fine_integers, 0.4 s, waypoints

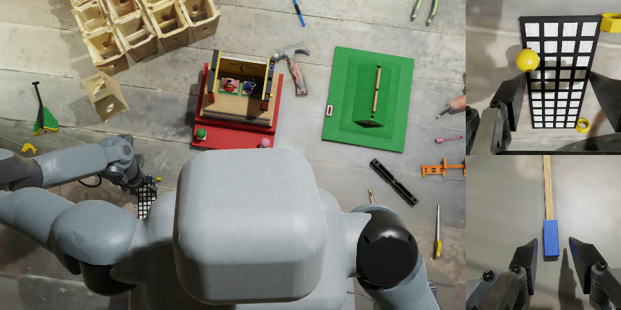R -71 -449 28, 54 12 -84, 16 -99 -4, 31. L 161 279 15, -25 -12 -96, 2 -99 11, 58. Camera 13 18 1544, 17 -1 -99, -3 -100 0
-7082,-44934,2820,-29272,-2189,-8716,3121,16111,27906,1519,30018,61,-3806,5776

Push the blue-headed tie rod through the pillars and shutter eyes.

-6785,-44615,1870,-29269,-2156,-8639,2614,16099,27888,1523,30043,28,-3806,1714
